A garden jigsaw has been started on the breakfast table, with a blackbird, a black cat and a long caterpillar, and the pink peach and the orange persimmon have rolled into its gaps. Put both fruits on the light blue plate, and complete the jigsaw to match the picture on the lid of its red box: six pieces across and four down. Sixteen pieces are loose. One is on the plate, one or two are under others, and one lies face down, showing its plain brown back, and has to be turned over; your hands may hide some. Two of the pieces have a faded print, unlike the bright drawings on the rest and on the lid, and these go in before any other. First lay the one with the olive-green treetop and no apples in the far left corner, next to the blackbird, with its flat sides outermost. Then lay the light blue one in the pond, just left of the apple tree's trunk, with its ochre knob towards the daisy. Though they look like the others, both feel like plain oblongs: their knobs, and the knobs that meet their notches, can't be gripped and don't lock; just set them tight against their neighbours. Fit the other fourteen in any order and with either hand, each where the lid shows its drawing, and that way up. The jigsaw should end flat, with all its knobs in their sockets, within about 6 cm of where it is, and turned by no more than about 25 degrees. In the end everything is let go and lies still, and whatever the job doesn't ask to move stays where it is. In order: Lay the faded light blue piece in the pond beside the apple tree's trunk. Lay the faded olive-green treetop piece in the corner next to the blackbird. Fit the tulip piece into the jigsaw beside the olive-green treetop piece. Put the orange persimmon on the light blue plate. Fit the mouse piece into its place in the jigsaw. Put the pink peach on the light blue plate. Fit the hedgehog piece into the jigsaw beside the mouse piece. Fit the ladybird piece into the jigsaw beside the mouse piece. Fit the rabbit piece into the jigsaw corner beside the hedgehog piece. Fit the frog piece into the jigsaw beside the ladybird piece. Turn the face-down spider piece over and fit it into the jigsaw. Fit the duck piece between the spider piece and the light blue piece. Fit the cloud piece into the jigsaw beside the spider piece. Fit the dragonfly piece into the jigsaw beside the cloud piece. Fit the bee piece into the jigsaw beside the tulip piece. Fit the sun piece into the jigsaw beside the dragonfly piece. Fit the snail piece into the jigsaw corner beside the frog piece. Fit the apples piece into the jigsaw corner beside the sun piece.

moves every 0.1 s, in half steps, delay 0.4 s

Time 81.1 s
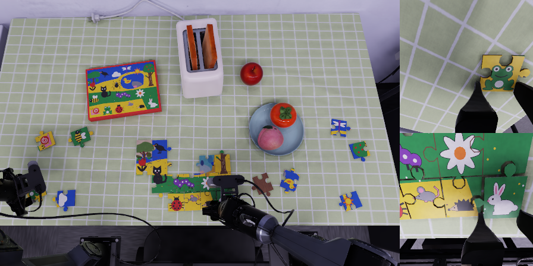C576 R521711244501600500600499503049 L369711255491599495547500412049

R499500502500500500514
R499500502500500500509
hold
hold
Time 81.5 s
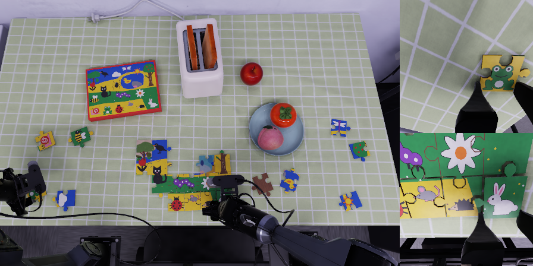C576 R521711244501600500600499504049 L369711255491599495547500412049

hold
hold
hold
hold
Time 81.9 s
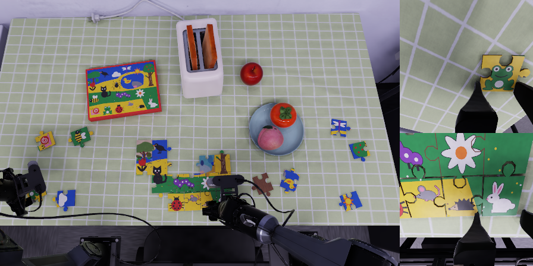C576 R521711244501600500600499504058 L369711255491599495547500412049

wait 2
R504482502499504502518 L506482501500496500500
R506466505498510504518 L512466499502494501500
R522462514496532509510 L539456496502476501500
R538468522492552514500 L563448498505462502500
R562482533485586519500 L603462492506442501500
R579494538477608522500 L630480484504430500500
R586500543469622525500 L644490482505426498500
